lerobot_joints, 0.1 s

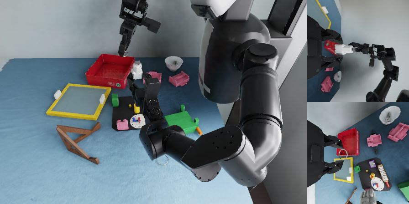R joints -156 -26 145 -112 -16 -17 58, 455 -158 256, 29 -16 -94, 24 97 -9, 47. L joints 97 110 60 -120 59 -39 -13, 377 21 252, 26 -96 12, -96 -28 -9, 46. Camera 315 703 724, -1 -73 -68, -100 1 0
{"right_j1.pos": -155.5, "right_j2.pos": -25.6, "right_j3.pos": 145.0, "right_j4.pos": -111.9, "right_j5.pos": -16.3, "right_j6.pos": -16.6, "right_j7.pos": 57.7, "right_grip.pos": 51, "left_j1.pos": 96.7, "left_j2.pos": 109.7, "left_j3.pos": 60.2, "left_j4.pos": -119.9, "left_j5.pos": 59.4, "left_j6.pos": -38.7, "left_j7.pos": -13.1, "left_grip.pos": 50}

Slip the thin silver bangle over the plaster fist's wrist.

{"right_j1.pos": -158.3, "right_j2.pos": -22.5, "right_j3.pos": 139.3, "right_j4.pos": -111.8, "right_j5.pos": -18.3, "right_j6.pos": -20.7, "right_j7.pos": 59.7, "right_grip.pos": 44, "left_j1.pos": 96.7, "left_j2.pos": 109.7, "left_j3.pos": 60.2, "left_j4.pos": -119.9, "left_j5.pos": 59.4, "left_j6.pos": -38.7, "left_j7.pos": -13.1, "left_grip.pos": 0}
